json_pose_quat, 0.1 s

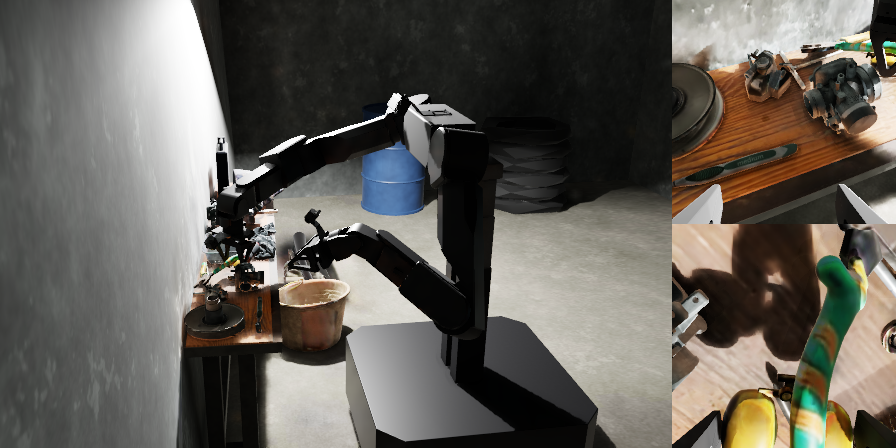R 640 -96 46, 1 -6 -100, 77 -64 4, 61. L 487 120 128, 83 -35 -43, -39 -92 -1, 54. Base. Camera 621 1688 796, -14 -93 -34, -99 15 0
{"right": {"position": [0.640, -0.096, 0.046], "rotation": [0.029, 0.905, 0.425, -0.010], "gripper": 0.061}, "left": {"position": [0.487, 0.120, 0.128], "rotation": [0.104, 0.828, -0.169, 0.524], "gripper": 0.054}, "base": [0.000, 0.000, 0.000]}

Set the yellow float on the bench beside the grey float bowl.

{"right": {"position": [0.626, -0.107, 0.044], "rotation": [0.039, 0.903, 0.428, -0.018], "gripper": 0.048}, "left": {"position": [0.487, 0.121, 0.128]}, "base": [0.000, 0.000, 0.001]}
